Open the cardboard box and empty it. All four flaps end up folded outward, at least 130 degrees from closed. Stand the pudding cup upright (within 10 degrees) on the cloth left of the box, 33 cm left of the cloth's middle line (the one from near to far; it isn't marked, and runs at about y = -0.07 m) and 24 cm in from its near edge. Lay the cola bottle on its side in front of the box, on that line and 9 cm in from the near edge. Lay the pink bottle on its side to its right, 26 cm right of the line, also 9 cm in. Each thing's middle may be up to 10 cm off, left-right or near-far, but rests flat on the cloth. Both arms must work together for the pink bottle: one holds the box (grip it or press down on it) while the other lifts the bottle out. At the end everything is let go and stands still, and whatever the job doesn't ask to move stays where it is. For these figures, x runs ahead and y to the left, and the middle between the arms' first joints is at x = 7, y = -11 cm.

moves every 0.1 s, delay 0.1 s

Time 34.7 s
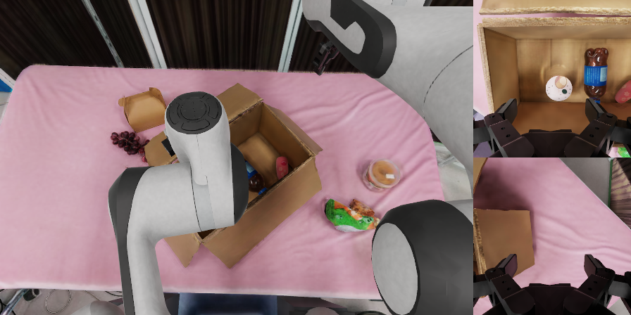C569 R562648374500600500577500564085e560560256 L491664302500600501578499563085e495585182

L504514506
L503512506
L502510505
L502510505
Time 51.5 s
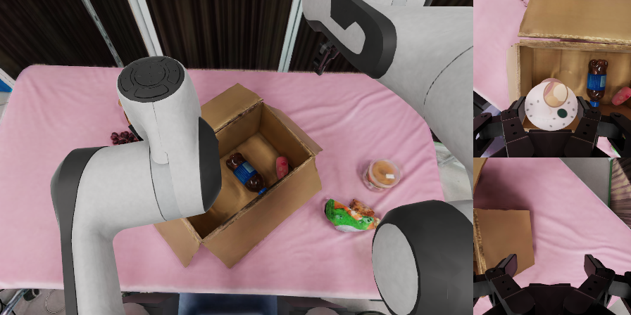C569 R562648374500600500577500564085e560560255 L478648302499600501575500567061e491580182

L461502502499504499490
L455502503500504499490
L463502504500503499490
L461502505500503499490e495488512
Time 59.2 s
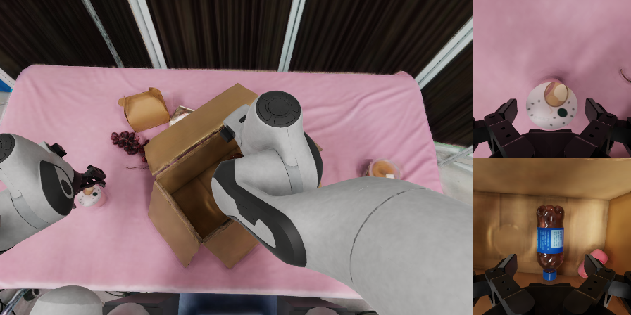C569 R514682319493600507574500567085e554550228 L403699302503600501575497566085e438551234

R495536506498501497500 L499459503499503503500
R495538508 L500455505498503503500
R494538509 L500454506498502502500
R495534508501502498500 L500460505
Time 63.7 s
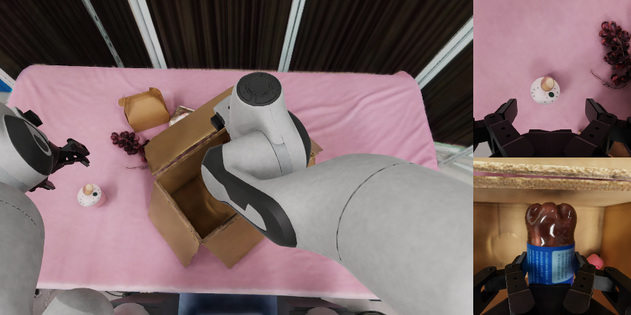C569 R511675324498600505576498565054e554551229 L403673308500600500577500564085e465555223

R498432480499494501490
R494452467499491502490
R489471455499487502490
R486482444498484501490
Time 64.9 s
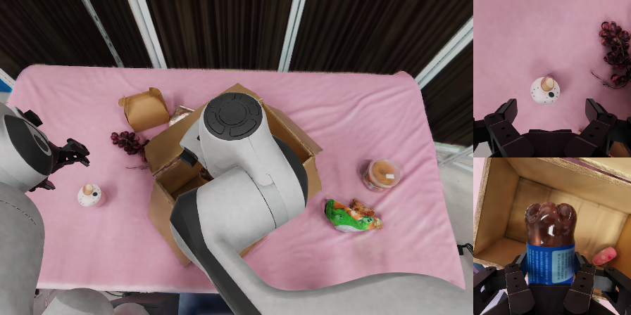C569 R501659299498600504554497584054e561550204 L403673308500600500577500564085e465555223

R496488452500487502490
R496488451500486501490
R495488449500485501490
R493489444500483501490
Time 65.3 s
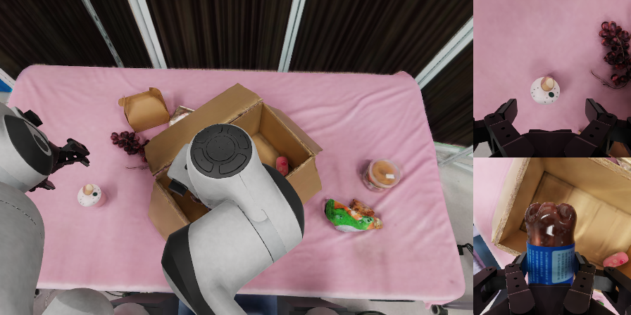C569 R497659288497600504543497590054e566551197 L403673308500600500577500564085e465555223

R496490454500486501490
R497490453500486501490
R497490452500485501490
R494491446500483502490
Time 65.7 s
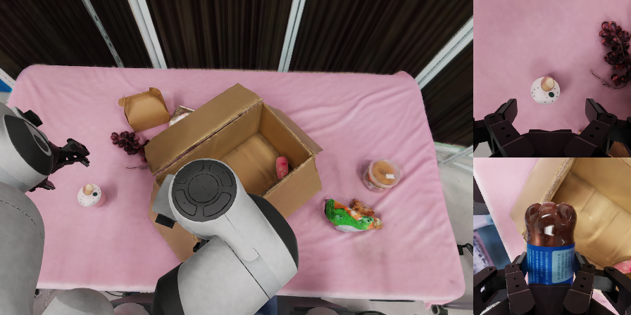C569 R493659275497600504530497595054e571553191 L403673308500600500577500564085e465555223

R497491456500487502490
R497493454500486501490
R498496453500485501490
R495498448500483501490
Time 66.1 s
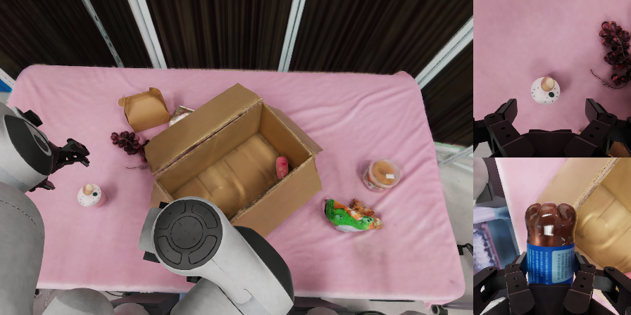C569 R489659265497600504519497598054e575554188 L403673308500600500577500564085e465555223

R499497458500487501490
R500507462500488501490
R501516466500488501490
R500525466500487502490
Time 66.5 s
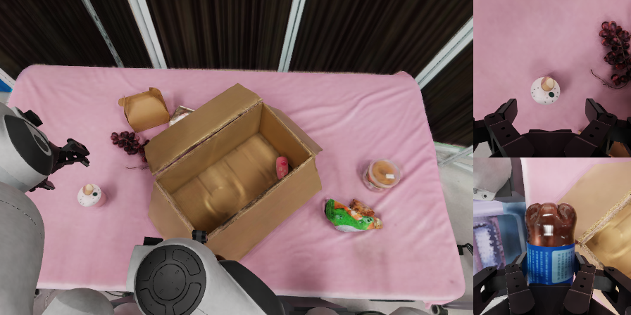C569 R486661254497600504507497600054e579556187 L403673308500600500577500564085e465555223

R500534473500489502490
R501541481500492502490
R502546489500494502490
R502534493499495501490
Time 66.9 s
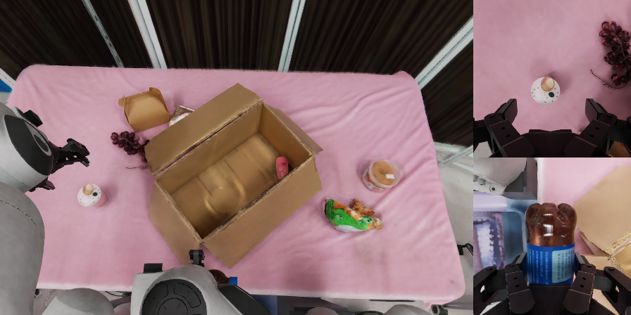C569 R485673247496600504499495600054e577554190 L403673308500600500577500564085e465555223

R502535495499496501490
R500536497499496501490
R500539497499497502490
R501532497499497501490
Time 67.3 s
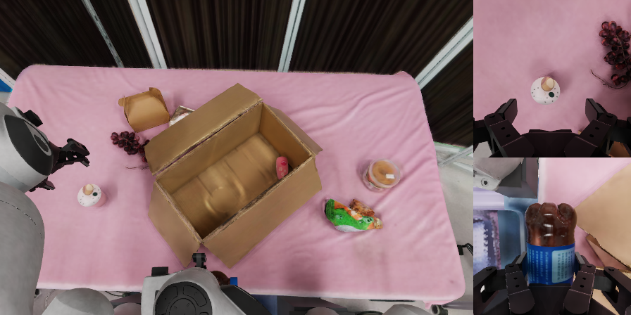C569 R485683246495600504497495600054e570552196 L403673308500600500577500564085e465555223

R502530497
R501525499
R501522500
R502518502
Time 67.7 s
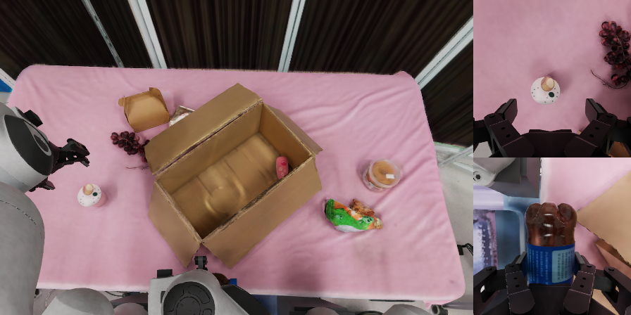C569 R485694245495600503496497600054e559550205 L403673308500600500577500564085e465555224

R503515503
R503511504
R503509504
R503507505
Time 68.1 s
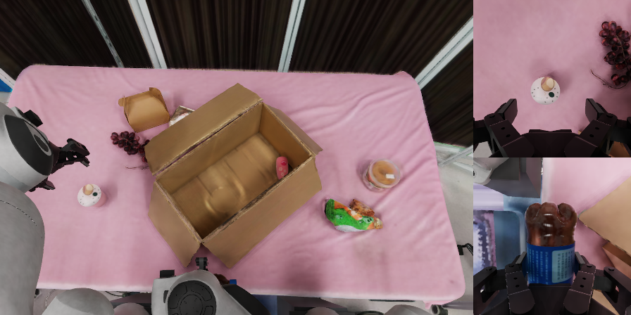C569 R485698244495600502496498600054e554549209 L403673308500600500577500564085e465555224

R503506505
R503506505
R503504504
R503501504
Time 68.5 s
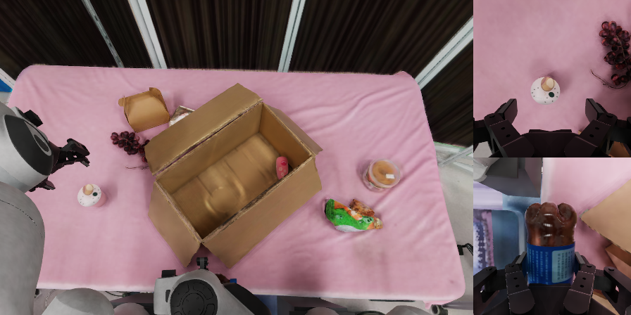C569 R485701245495600502495498600054e550550212 L403673308500600500577500564085e465555224

R502499504
R502497504
R501495504
R501495504
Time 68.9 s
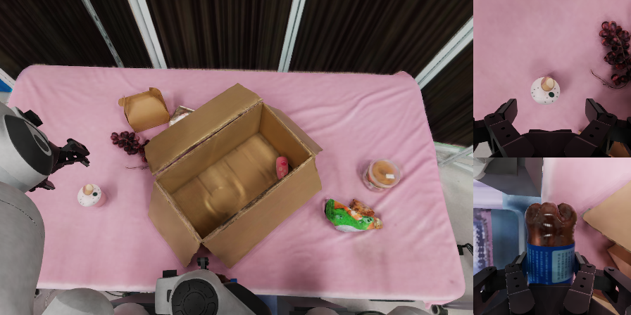C569 R485703244495600502494498600054e549550214 L403673308500600500577500564085e465555224

R501495504
R501495504
R501495503
R501496502
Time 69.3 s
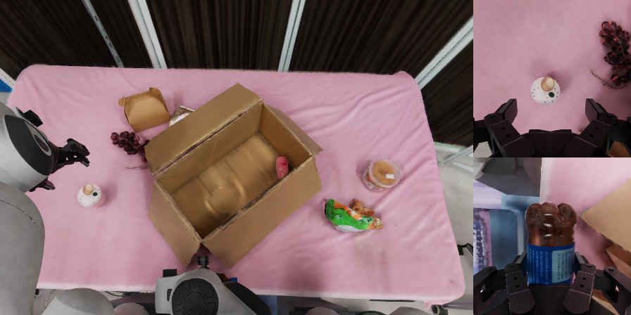C569 R485702245495600503495497600054e549550213 L403673308500600500577500564085e465555224

R502497500
R503499499
R504500499
R504501498
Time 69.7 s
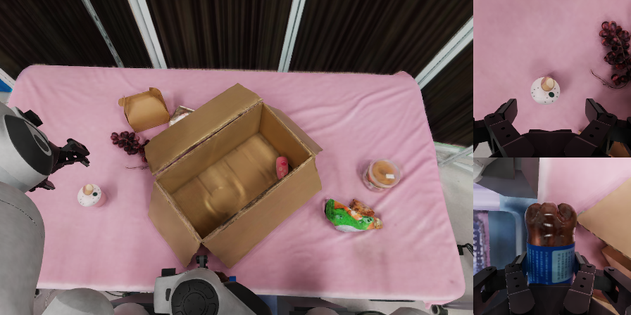C569 R485701246494600504494496600054e550550212 L403673308500600500577500564085e465555224

R504501498
R502500499
R501500499
hold
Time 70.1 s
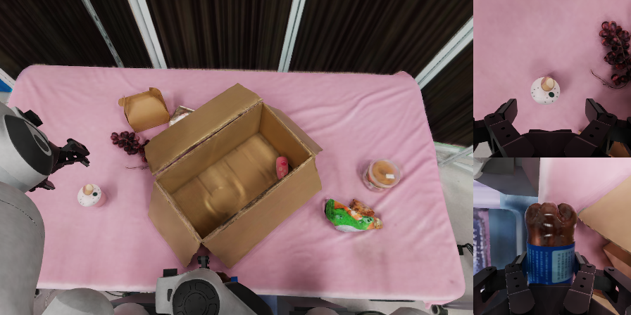C569 R486701246495600503494496600054e550550212 L403673308500600500577500564085e465555224

hold
hold
R500505501
R500509502499499500490
R500514504
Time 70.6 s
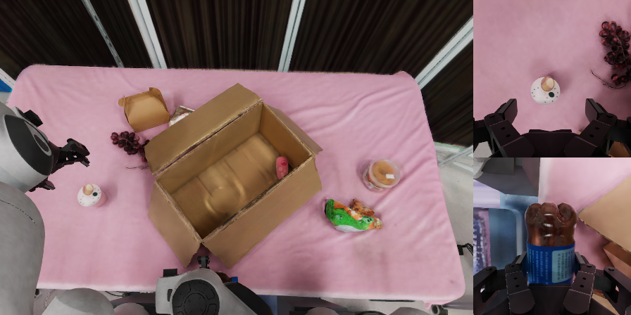C569 R486701246495600504494496600054e550550213 L403673308500600500577500564085e465555224

R500517506
R498517506498499501490
R496517505
R495517505498499502490
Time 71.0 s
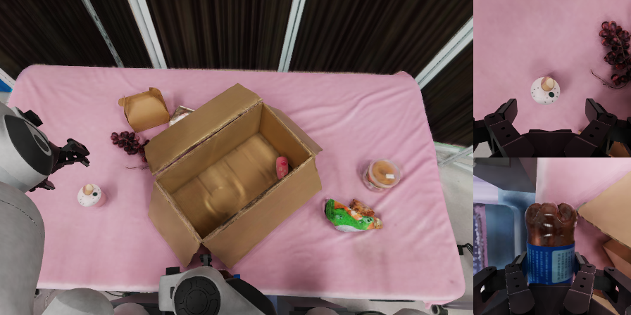C569 R488704247497600503493496600054e548550215 L403673308500600500577500564085e465555224

R493514505
R493514505
R492513504
R491512504498500502490
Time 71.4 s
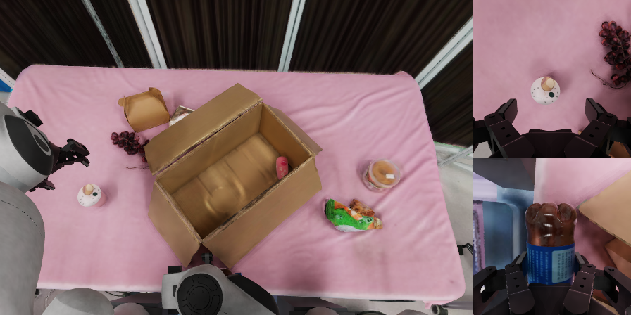C569 R488706247497600503492496600054e545551218 L403673308500600500577500564085e465555224

R491512503498500502490
R491510503498500502490
R491509503498501503490
R491508503498501503490
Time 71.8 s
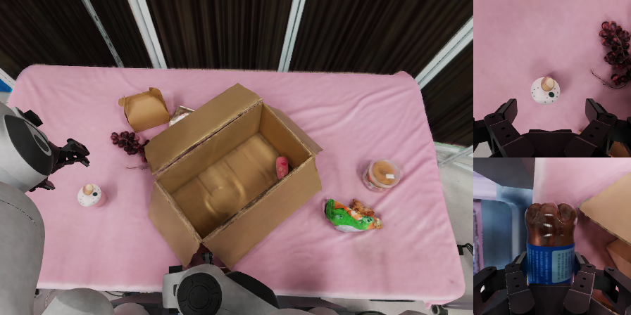C569 R489708248497600503491497600054e544551221 L403673308500600500577500564085e465555224

R491507503498501503490
R491506502498501502514
R491506502498500502513
R492506502498500502513
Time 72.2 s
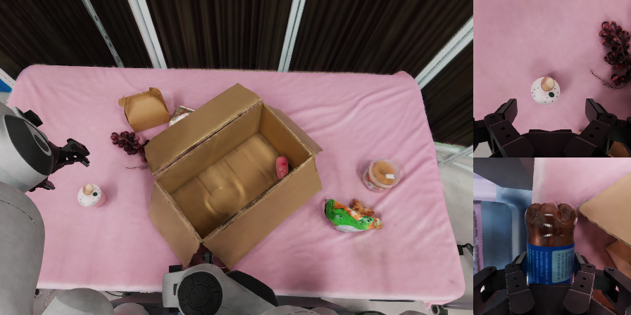C569 R487708248496600503492497600060e543551222 L403673308500600500577500564085e465555224

R495506501498500501508
R500506499
R502504499
R502502499
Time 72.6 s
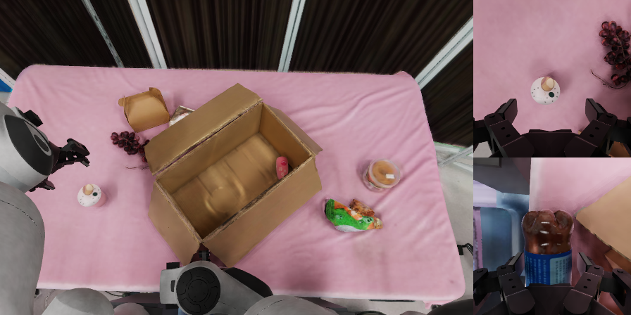C569 R486709248495600501493498600068e541552224 L403673308500600500577500564085e465555224

hold
hold
hold
hold
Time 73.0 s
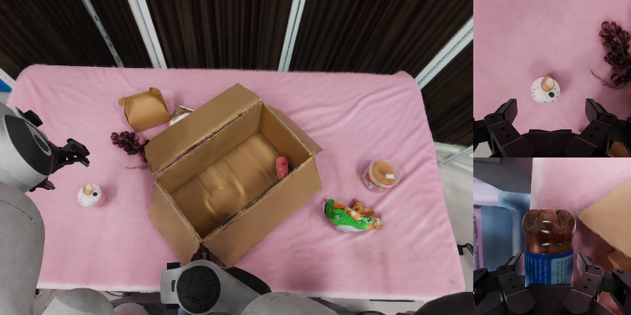C569 R486710248495600501492499600068e541552225 L403673308500600500577500564085e465555224

hold
hold
hold
hold
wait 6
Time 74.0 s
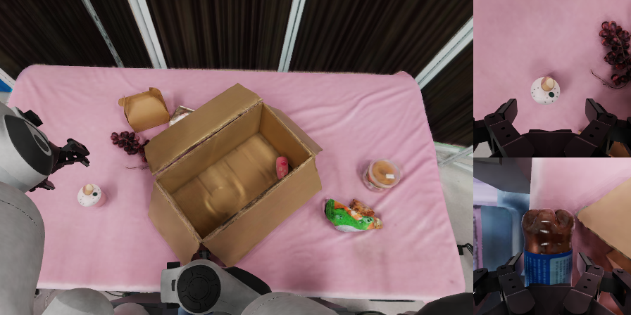C569 R486709249495600501492499600068e541552225 L403673308500600500577500564085e465555224

hold
R502500498
R502500498
R502500498
R502500499
R502500499
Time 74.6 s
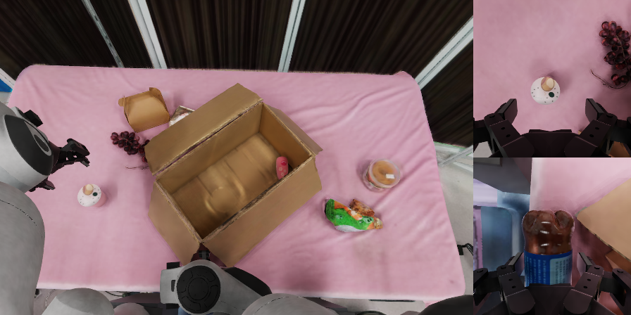C569 R486709248495600501492498600068e541552225 L403673308500600500577500564085e465555224

hold
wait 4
R500494499
R500488499
R499480497
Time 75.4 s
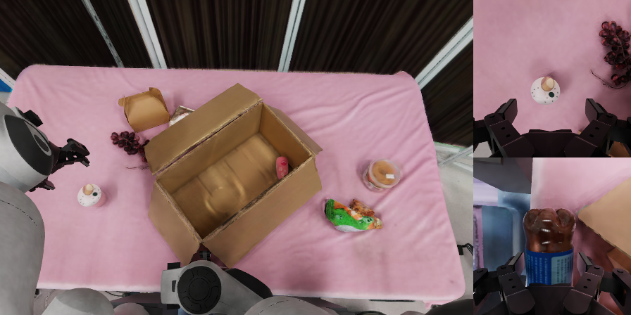C569 R486709248495600501493499600068e543552222 L403673308500600500577500564085e465555224

R498474496502500500500
R499464494
R500456493502501500500
R502460495
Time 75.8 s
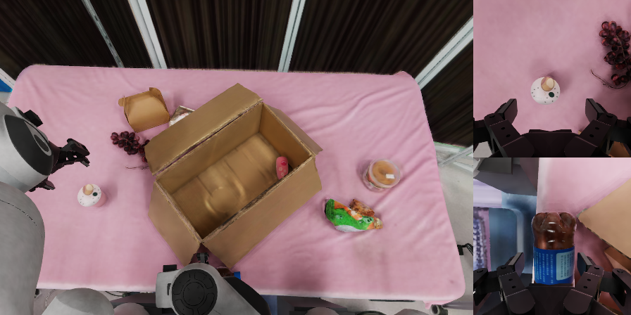C569 R485701246496600500494499600068e550550212 L403673308500600500577500564085e465555224

R503456499
R504454502
R505451503
R503459503
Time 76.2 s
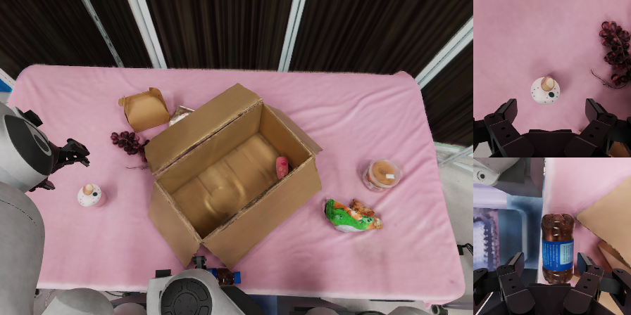C569 R485690244496600501494498600068e562550200 L403673308500600500577500564085e465555224

R501457503502504501500
R500455503502506500500
R499450503502509499500
R498458503502509499500
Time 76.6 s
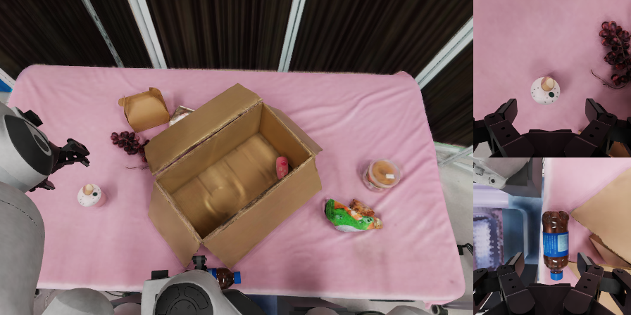C569 R486676244496600502497497600068e575554189 L403673308500600500577500564085e465555224

R502457511503513498500
R506457518504516497500e510514473
R508459522504517496500e504512476
R512465534506521495500
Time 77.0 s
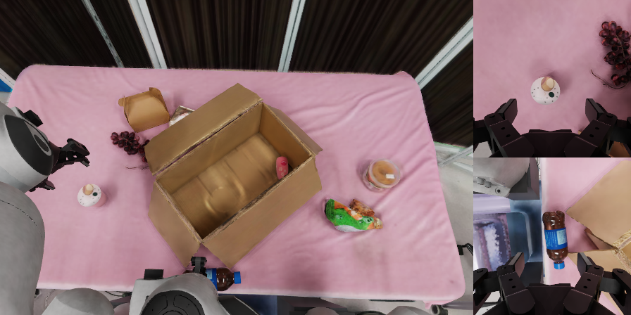C569 R487665245497600504508497600068e581558182 L403673308500600500577500564085e465555224

R516472542507525494500
R514483536506520494500
R515490539505520494500
R517494543505522493500
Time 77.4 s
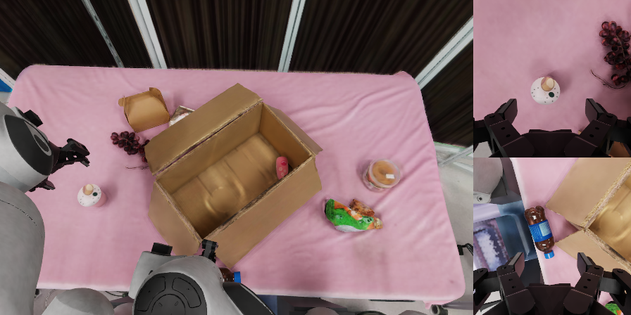C569 R490659253500600508525492597068e580560177 L403673308500600500577500564085e465555224

R514496537504519494500
R515497541504521494494
R515499544504523493494
R512499538504519494500
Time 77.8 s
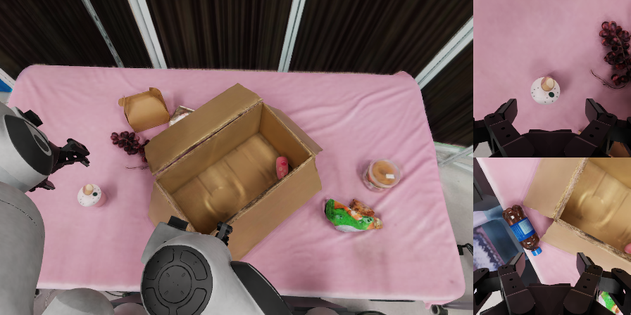C569 R495658262505599511542488590064e574560175 L403673308500600500577500564085e465555224

R512500542503520493500
R513500545504522493500
R510500539503519494500
R511500543503520494500
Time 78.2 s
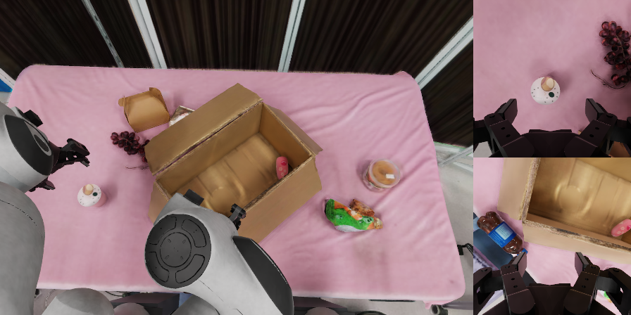C569 R501657273513598513560482578061e566558177 L403673308500600500577500564085e465555224

R512500546503522494500
R510500540503518495500
R511501543503519495494 L513497494500500500489
R512501546503521495494 L527493488500500500489
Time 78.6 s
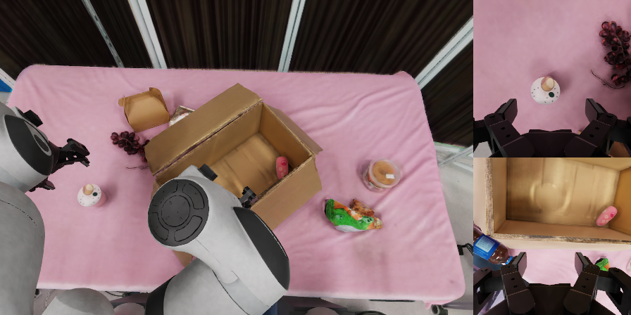C569 R505657282519597513572477566060e559556182 L403673308500600500577500564081e466555223

R510501541503519495500 L529493486500500500492
R509501541503518496500 L536489480500500500484
R509502540503518496500 L539487475501499500484
R510502542503519495500 L543485472501499500488
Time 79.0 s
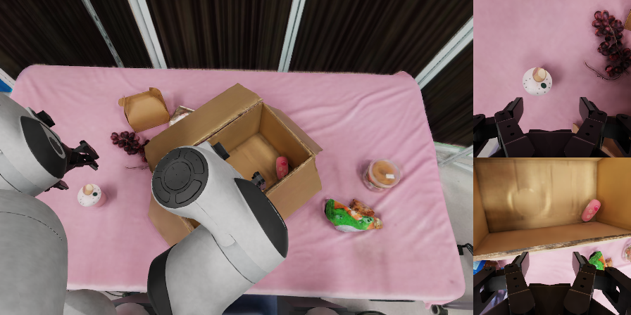C569 R509657290524596513581473553055e554554187 L411672307500600499577501563066e470557218

R507502534502514496500 L532487476
R508502535501515496500 L533487476502499500485
R509502537502516496500 L536486475502499499484
R512501541502518496500 L542486473502499498488
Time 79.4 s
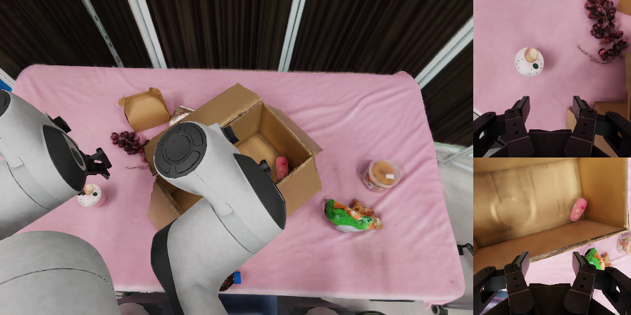C569 R513657298529595511587469538055e550552195 L422669301499600498577502564046e480562206

R508502534502514497500 L533489478
R509503535501515497494 L534488478502499499485
R510503537502517496494 L536488477502499498485
R512503541503519496500 L543487475502499497488
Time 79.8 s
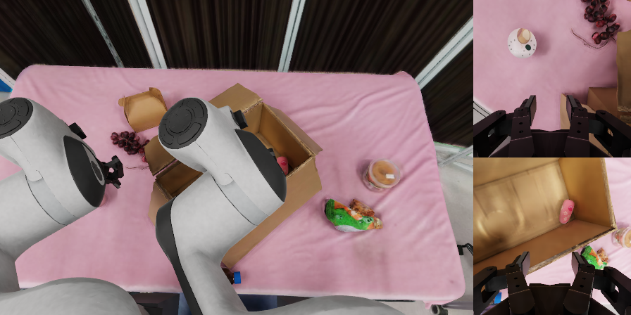C569 R515657304532594510590466527052e549551201 L431666297498600498577503564034e484568196

R509503535502514497500 L534489479503500497500
R510506537501515498500 L535489478503500498484e510536451
R512508538502516497500 L537488477503500497484e508538451
R514510543503518496500 L543487475502499497488
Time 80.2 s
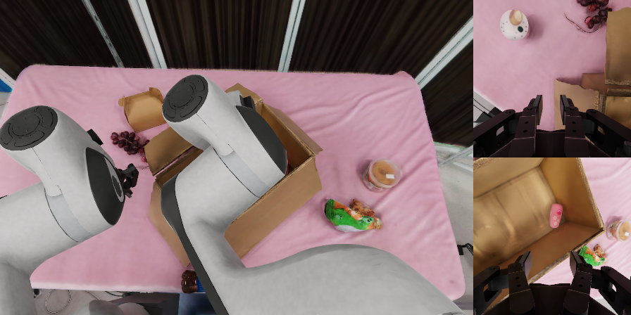C569 R519657312537593507592463511050e548550211 L442663291498600498577503564015e487575184

R510509536502514497500 L534490480503500497500
R511521534501513498500 L536493484503500498489
R513532532501513499500 L539497488502500497489
R517541533502513498500 L546499489501500497492
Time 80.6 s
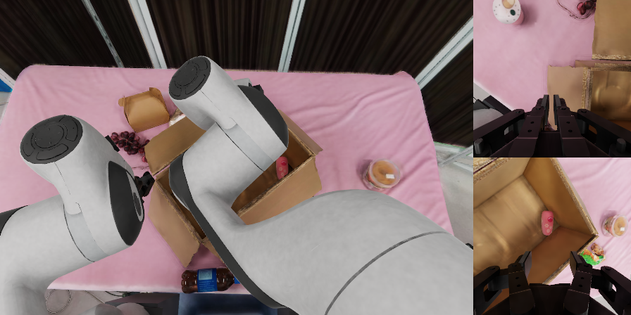C569 R523660319540591504592460499050e549550221 L452660288498600499576502564001e487582174

R512535528501510499500 L536500491501500497500
R509540525501507501500 L531502498501501497500
R507543522502504502500 L526504504501501497500
R507544520503503502500 L525506508500500497499e508503505
